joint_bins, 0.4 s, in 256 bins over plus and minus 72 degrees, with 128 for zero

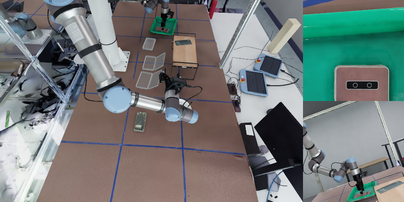R joints 67 -62 47 84 130 78, 498 -421 310, 0 100 0, 94 0 -34, 88. L joints -51 -89 -95 -120 -123 -37, 443 536 32, 0 -1 -100, -24 -97 1, 69. Camera 418 -1109 991, -3 56 -83, 100 7 1

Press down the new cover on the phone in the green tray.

128 128 128 128 128 128 255 129 129 128 126 129 127 122
